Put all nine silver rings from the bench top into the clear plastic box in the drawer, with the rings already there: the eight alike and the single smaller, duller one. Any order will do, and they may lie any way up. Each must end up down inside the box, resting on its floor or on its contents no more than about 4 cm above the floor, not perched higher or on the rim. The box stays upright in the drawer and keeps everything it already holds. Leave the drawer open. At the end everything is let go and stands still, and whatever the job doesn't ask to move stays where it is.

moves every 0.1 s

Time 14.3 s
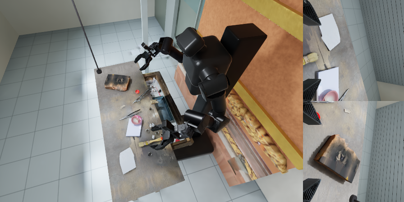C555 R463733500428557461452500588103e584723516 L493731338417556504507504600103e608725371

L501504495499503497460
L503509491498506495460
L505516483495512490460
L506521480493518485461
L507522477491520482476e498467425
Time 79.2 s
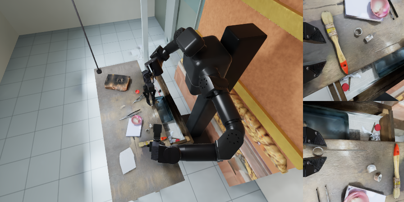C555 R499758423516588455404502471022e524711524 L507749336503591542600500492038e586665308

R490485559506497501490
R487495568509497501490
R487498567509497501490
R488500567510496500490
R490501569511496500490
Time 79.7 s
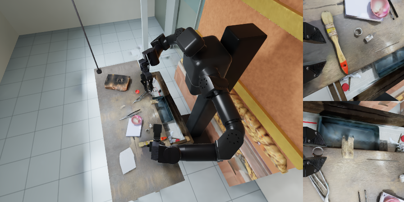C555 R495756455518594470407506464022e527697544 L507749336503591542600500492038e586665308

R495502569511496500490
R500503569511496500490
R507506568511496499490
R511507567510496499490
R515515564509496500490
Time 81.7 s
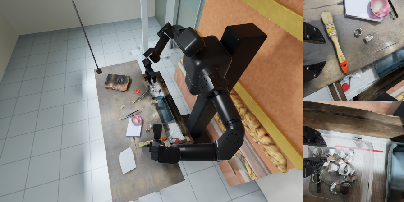C555 R503789506521598498412518456027e541683561 L507749336503591542600500492038e586665308

R500500500500500500514
R499500500500500500506
hold
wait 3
R500492500
R500484501
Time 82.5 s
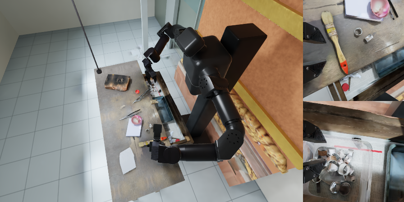C555 R503787506521598498412518456038e541682561 L507749336503591542600500492038e586665308

R498466502
R498453501
R495445486498500501500
R494445471496500500500
R492458452493499500500
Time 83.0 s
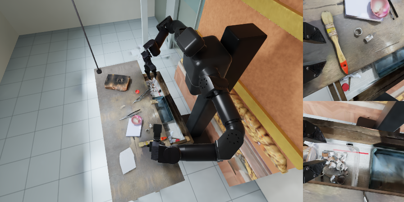C555 R502764498523597495412519456038e539675563 L507749336503591542600500492038e586665308

R490472438491499500500
R493483429489499499500
R493488428489500499500
R494492429489500498500
R495494428488499498500e473529462
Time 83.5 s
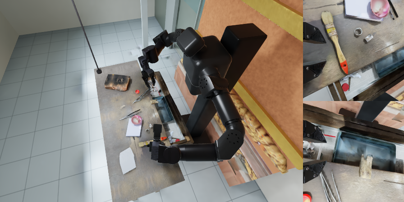C555 R499757464526594477413513453038e531696547 L507749336503591542600500492038e586665308

R494496429488499498500e473522462
R493496431489499498500
R494497431489500498500
R495497430489500498500
R495498431489499498500
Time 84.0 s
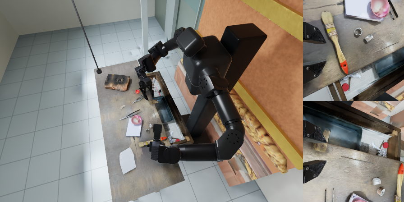C555 R496755429529587459414506450038e521708526 L507749336503591542600500492038e586665308

R495498430489499498500
R495499431491500497500
R495499430491500497500e488507449
R496499437493499498500
R496499445495499499500
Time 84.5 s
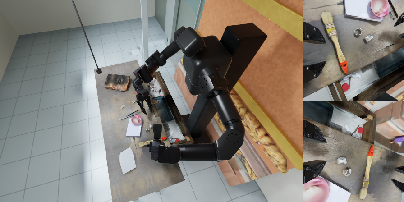C555 R494755395533578447414501449038e516712503 L507749336503591542600500492038e586665308

R497499460497500500500
R499500473498500500500
R499501488
R500501496e496497499
Re496497502
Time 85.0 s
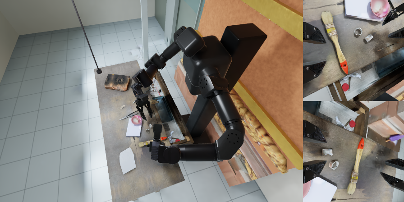C555 R494754385533576444414500449038e514712494 L507749336503591542600500492038e586665308

R498501502
R499501501
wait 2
R502504497
R503507493
R508513487
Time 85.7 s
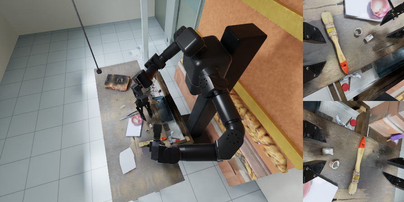C555 R494757384532577445414500449038e514712493 L507749336503591542600500492038e586665308

R511518482
R512520483e500499490
R510519487e498498493
R505516493
R505513494
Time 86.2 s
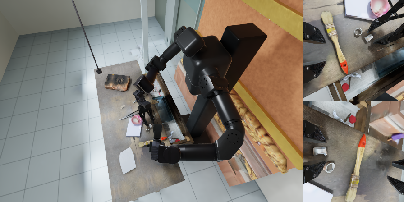C555 R497766378532577445414500449038e515712489 L507749336503591542600500492038e586665308

R504509495
R503507497
R502503498e495496501
R502501498e494495501
hold
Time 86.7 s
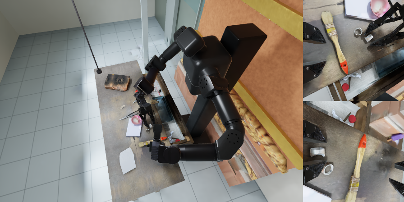C555 R498768377533577445414500449038e514712489 L507749336503591542600500492038e586665308

hold
hold
hold
R499500500500500500469
R499500500500500500468
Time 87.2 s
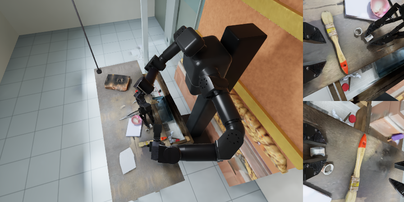C555 R498768377533577445414500449023e514711489 L507749336503591542600500492038e586665308

R500500500500500500477
R501499500500500500492
R500499500500500500492
R500500500500500500492
R500491501
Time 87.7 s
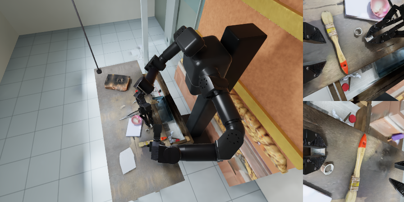C555 R498768377533577445414500449015e514711490 L507749336503591542600500492038e586665308

R500483501
R501471515501496502490
R502464529502493504490
R502475549505489507490
R505488562506485510490e487481549
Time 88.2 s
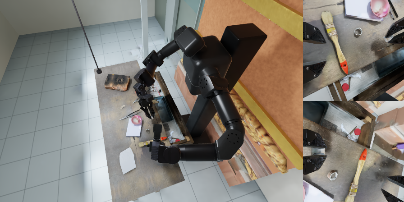C555 R500756392534581453421498439015e509706500 L507749336503591542600500492038e586665308

R507498571508482511490e490479552
R508500571509480512490
R508501570509479513490
R508501570510478513490
R508501571510477514490
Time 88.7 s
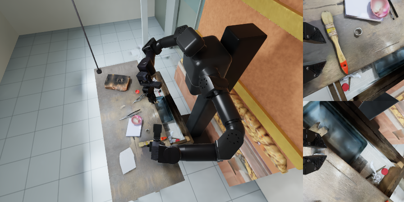C555 R504756428527594479451495413015e507695525 L507749336503591542600500492038e586665308

R509501570510477514490
R509503571511477513490
R509503570511477513490
R509506570510478513490
R510508570510479512490
